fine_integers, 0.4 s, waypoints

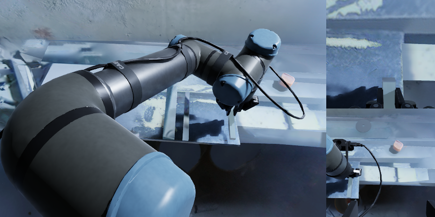R 379 -360 421, 47 -1 -88, -1 -100 1, 88. L 495 -202 84, 2 0 -100, -3 -100 0, 18. Camera 73 -2 762, 53 4 -85, 5 -100 -2
37856,-35976,42128,30356,-90,7598,8755,49485,-20248,8360,31405,-471,245,1817

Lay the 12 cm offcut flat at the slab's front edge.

37857,-35975,42133,30356,-89,7599,8760,49485,-20248,7760,31427,-547,192,4
